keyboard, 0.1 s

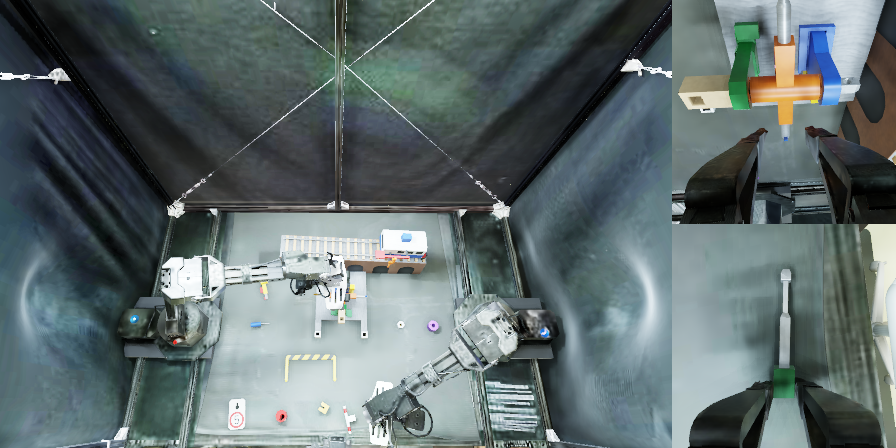R 138 1210 -15, 21 98 -6, -18 -2 -98, 15. L 36 1099 310, 26 97 -1, 2 1 100, 28. Camera 1228, 0 90 44, 100 0 0

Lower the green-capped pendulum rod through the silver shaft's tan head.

R> x12
